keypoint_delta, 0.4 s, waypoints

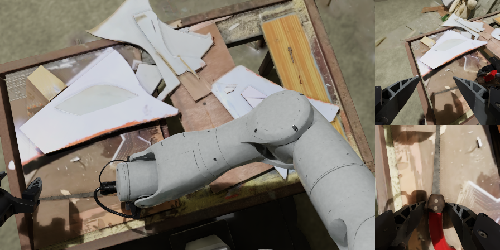R -143 1077 55, -23 97 -3, -10 0 100, 47. L -370 913 70, 10 82 57, 99 0 -17, 73. Camera 1100, 0 98 21, 100 0 0

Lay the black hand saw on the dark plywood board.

R506439501502499488500500511 L500500500505500499496500501
